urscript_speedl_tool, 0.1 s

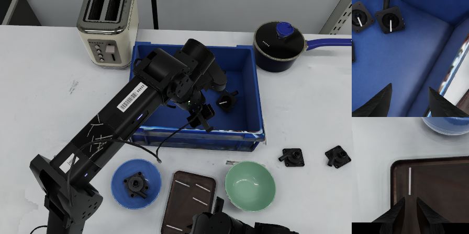R 35 740 53, -61 77 18, 29 0 96, 14. L 57 611 324, 35 92 18, 44 1 -90, 39. Camera 776, 0 90 44, 100 0 0

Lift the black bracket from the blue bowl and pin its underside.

speedl(in_tool([0.000, 0.000, 0.000, 0.00, 0.00, 0.00]), a=5) # right
rq_move(215) # right
speedl(in_tool([-0.142, 0.054, -0.064, -0.03, -0.29, 0.21]), a=5) # left
rq_move(145) # left
